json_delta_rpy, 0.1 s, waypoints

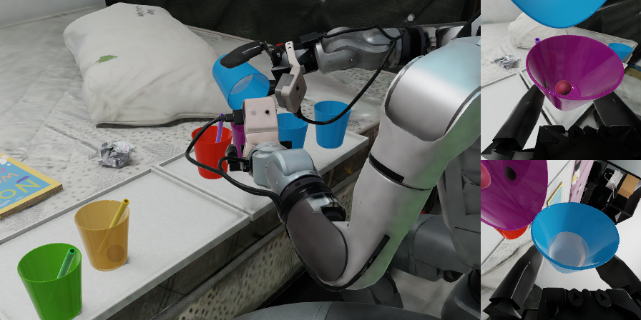R 396 5 220, 71 63 -31, -6 50 87, 63. L 348 14 113, 76 -57 -31, -59 -80 0, 63. Camera -181 583 513, 61 -63 -48, -71 -70 0

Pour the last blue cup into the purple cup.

{"right": {"position": {"x": 0.1, "y": -0.7, "z": -0.9}, "rotation": {"roll": 27.4, "pitch": 26.6, "yaw": -6.0}, "grip": 0.61}, "left": {"position": {"x": 4.5, "y": 40.4, "z": -3.9}, "rotation": {"roll": 0.8, "pitch": 0.7, "yaw": 7.9}, "grip": 0.61}}
